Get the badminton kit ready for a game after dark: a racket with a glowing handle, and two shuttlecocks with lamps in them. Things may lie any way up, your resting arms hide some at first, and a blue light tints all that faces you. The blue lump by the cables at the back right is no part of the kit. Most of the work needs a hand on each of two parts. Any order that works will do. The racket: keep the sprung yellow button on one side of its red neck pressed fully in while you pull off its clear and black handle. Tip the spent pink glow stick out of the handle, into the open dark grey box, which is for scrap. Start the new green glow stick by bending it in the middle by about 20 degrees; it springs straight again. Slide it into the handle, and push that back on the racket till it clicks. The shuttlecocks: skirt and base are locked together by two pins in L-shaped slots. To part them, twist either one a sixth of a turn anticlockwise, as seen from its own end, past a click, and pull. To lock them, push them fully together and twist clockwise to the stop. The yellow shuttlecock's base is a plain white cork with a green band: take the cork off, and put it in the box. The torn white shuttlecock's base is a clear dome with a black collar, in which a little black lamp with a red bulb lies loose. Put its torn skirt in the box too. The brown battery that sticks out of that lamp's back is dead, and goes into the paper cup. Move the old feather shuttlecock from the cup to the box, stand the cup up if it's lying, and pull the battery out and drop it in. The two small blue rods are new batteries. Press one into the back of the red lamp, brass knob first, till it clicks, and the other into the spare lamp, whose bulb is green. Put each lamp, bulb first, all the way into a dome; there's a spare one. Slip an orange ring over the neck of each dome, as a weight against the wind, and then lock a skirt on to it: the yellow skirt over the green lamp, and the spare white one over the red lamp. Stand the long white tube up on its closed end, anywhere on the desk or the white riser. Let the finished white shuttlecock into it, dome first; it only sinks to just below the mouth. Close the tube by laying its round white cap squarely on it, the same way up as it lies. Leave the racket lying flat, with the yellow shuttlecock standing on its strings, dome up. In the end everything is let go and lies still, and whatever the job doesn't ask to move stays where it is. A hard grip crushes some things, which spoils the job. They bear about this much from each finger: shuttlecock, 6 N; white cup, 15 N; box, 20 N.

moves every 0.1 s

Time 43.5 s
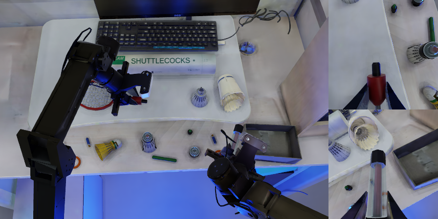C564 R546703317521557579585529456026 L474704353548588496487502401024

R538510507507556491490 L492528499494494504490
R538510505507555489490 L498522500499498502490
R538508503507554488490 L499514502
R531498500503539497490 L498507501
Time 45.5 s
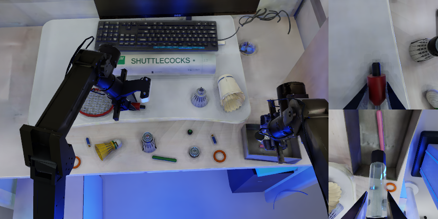C564 R566701322490598516504516401026 L473712352546589495490499400024

R503500495498500498490
R500495494498500498490
R497490493498501498490
R492480491498501498490
R488473490497501498490
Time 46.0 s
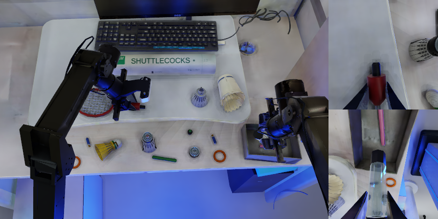C564 R563696322489598516505516402026 L473712352546589495490499400024

R490477490497501497490
R495484490497502497490
R501493491497502497490
R504497493498502497490
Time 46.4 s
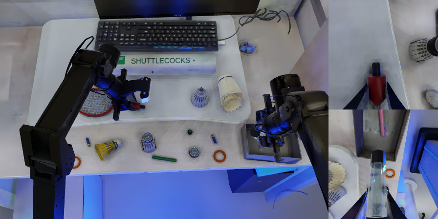C564 R560691321489598515505516401026 L473712352546589495490499400024

R504499494498502497490
R504499494498501497490
R504499494498501497490
R505499495498501497490
R505499495498501497490
R505499495498501497490
R504499495498501497490
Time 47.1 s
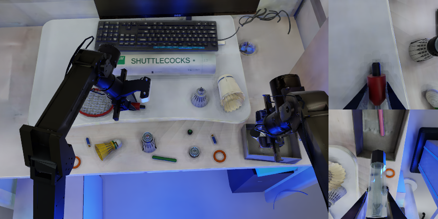C564 R560690320490598515505515401026 L473712352546589495490499400024

R504499495498501497490
R503500496
R503500497
R503500497
R503500497
R503500497
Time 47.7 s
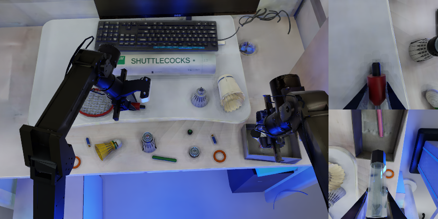C564 R560690320490599514505515401026 L473712352546589495490499400024

R503500497
R502499497
R501499498
hold
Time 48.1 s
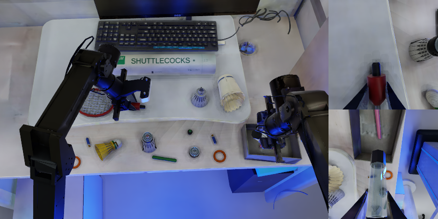C564 R561690319492599513504514401026 L473712352546589495490499400024

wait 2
R499498500504497498490 L500500500500500500518
R497497501508494496490 L500500500500500500518
R493494504518487492490 L500500500500500500514
R489492507525481488490
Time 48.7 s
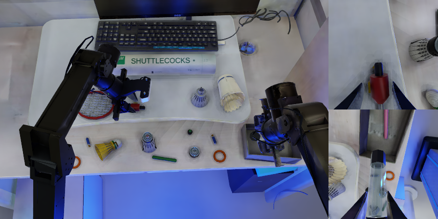C564 R559689318496596527516527405026 L473712352546589495490499400040

R486487510534475483490 L497495500
R484484512539471481490 L494489500
R483481513542470479490 L493480498500500502500
R482478515544469479490 L493474496
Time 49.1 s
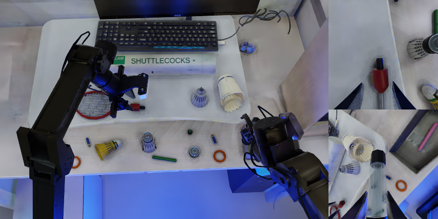C564 R553685319497578563551555434026 L472708353545589495491499400040

R482476515544469479490 L516481481501501509495
R480474514545469479490 L539492467501502515495
R478472512546469479490 L555502456502503521490
R476470509546468479490 L553507453502501523492
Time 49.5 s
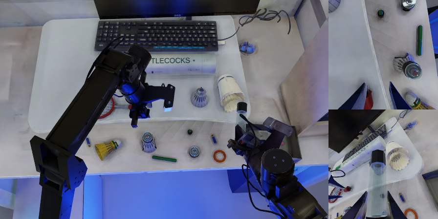C564 R545680322475534591582557501026 L487702340526597496485500401031

R477470507542470481490 L533516451504499528492
R478471504539472483490 L521524447505498531495
R483475502530480488490 L502530452504498529500
R488479499522486492490 L491530460504499525500
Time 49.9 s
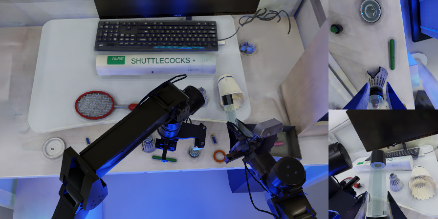C564 R539674324452505587583534544026 L496710320490599500482498402025

R493485499513492496490 L486523476504498518500
R496491498507496498490 L489512488505498511500
R498494499504498500490 L495505496503499505500
R499495499503499500490 L498502499
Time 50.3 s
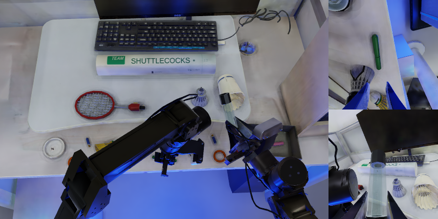C564 R538672324448501585582529550026 L493714314477597503484499401025

R499495499503499500490 L498502501
R499496499503499500490 L498502501
R499496499 L499502501
R499496499503499500490 L499502501
R499496499503499500490 L499502501
R499496499503499500490 L499502501
R499495500503499500490 L499502501
R499495500503499500490 L499502501
R499496500 L499502501
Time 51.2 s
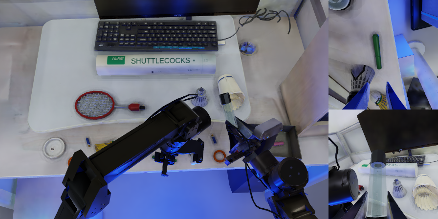C564 R538672324448500585582529550026 L493714315477597503484499401025

R499497499 L499502501
R499496499 L499502501
R499496500 L499502501
R499497500 L499502500
R500497500 L499502501
R500496500 L499502501
R499496499 L499502500
R499496499 L498507501
R499497500 L498513501
R499498500 L496523502
R499497500 L495530503
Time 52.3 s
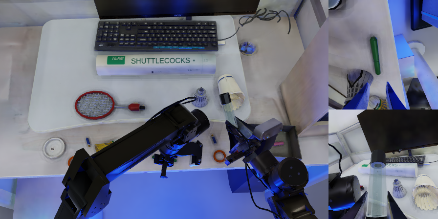C564 R538672324448500585582529550026 L492719314476597503485499401025

R500496500 L495527504
R500497500 L497522504
R499497500 L497517503
R499497500 L496515501
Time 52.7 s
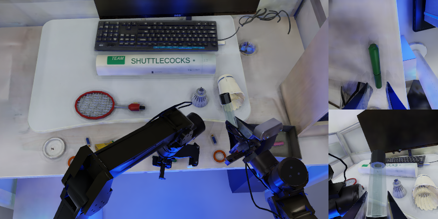C564 R538672324448500585582529550026 L491726315477597503485500401025

R499496499 L497510501
R499496499 L498506501
R499497500 L498505500
R499498500 L497504500
